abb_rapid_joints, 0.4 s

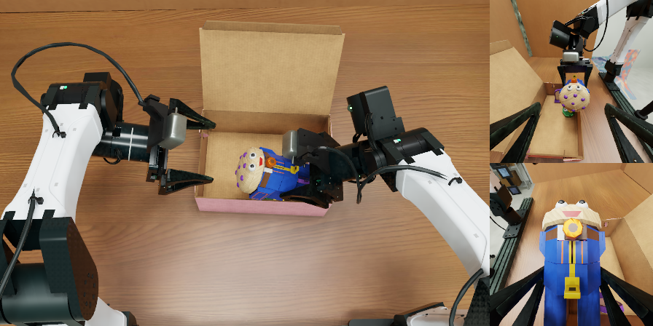R joints 16 88 58 -40 -50 -57, 272 -42 165, 2 79 -61, 99 -10 -9, 66. L joints 1 101 78 -82 74 103, 290 92 243, -6 -96 -26, -100 5 4, 87. Camera 23 42 902, 35 -1 -94, -3 -100 0
T_ROB_R: MoveAbsJ [16.2,87.9,58.1,-40.0,-49.9,-57.1], vmax, fine, tool0;
T_ROB_R: g_MoveTo 65.9;
T_ROB_L: MoveAbsJ [1.1,101.3,77.9,-81.6,73.9,102.8], vmax, fine, tool0;
T_ROB_L: g_MoveTo 87.0;

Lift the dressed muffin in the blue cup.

T_ROB_R: MoveAbsJ [14.9,87.7,61.0,-39.3,-56.7,-58.7], vmax, fine, tool0;
T_ROB_R: g_MoveTo 24.6;
T_ROB_L: g_MoveTo 88.0;
